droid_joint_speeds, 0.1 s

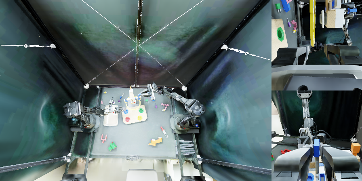R joints -51 1 27 -76 -66 62, 203 -43 306, -22 98 -1, 98 22 -3, 8. L joints 19 -3 68 6 -65 -89, 102 94 182, 23 -97 -1, -5 -2 100, 29. Camera -218 19 1240, 44 -2 -90, 1 -100 2

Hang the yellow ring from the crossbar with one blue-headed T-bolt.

[-0.01, 0.06, 0.04, 0.06, -0.05, -0.15, 1.00, 0.00, -0.03, -0.02, 0.01, 0.05, -0.01, 0.53]
